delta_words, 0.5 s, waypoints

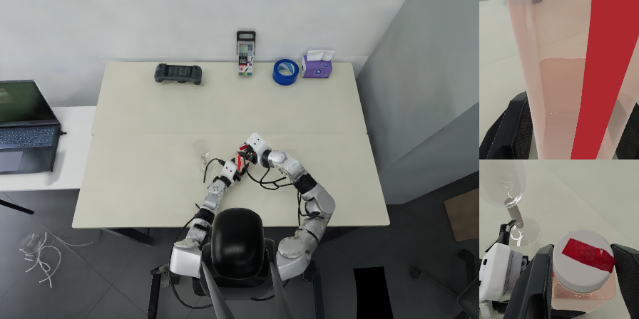R 30 908 436, -69 51 51, 59 0 80, 38. L 31 1027 440, 60 14 79, 79 -1 -61, 43. Camera 1067, 2 92 40, 100 -2 0

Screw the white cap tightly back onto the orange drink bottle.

R right 2 down 2 near 2 tipnear 1 cw 30 tipright 1 close 38 L right 1 ccw 4 close 43
